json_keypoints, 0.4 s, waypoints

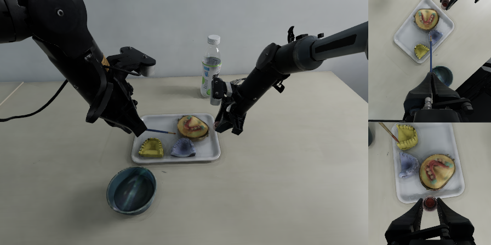R 382 -125 62, 6 44 -90, 99 -12 0, 31. L 255 89 198, 18 -15 -97, -74 -67 -3, 3. Camera -7 -18 464, 71 0 -71, -2 -100 -2
{"right": {"points": [375.1, -177.1, 169.9, 356.7, -121.6, 62.1, 406.9, -127.7, 62.3]}, "left": {"points": [233.3, 107.1, 315.1, 246.5, 81.5, 198.0, 263.5, 96.8, 198.8]}}

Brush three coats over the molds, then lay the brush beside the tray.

{"right": {"points": [375.0, -177.0, 170.0, 362.1, -122.2, 62.1, 401.5, -127.0, 62.3]}, "left": {"points": [290.2, 20.3, 314.1, 306.6, -10.3, 198.8, 324.6, -1.8, 200.8]}}
